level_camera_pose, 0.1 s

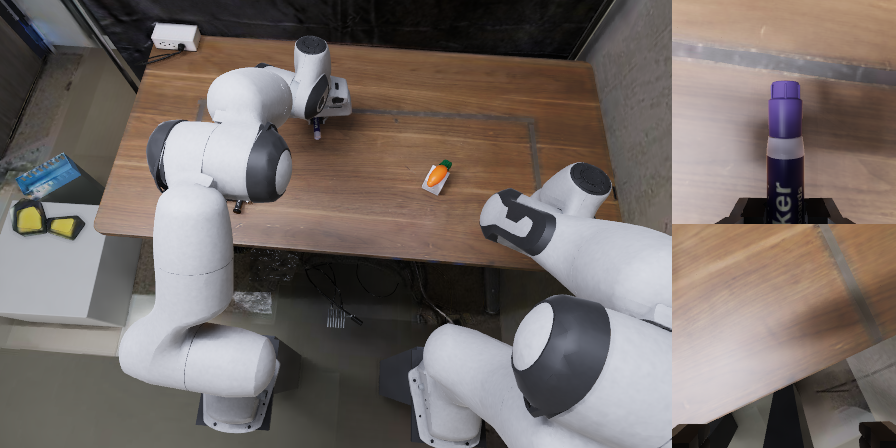R 427 874 313, 0 100 0, 87 0 -49, 78. L -52 972 700, 0 100 1, 100 0 7, 18. Camera 1046, 0 93 36, 100 -1 0
R607719328500600500587500451078 L487743425500600501600500507018

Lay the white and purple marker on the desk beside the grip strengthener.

L487742424500600500600500506000
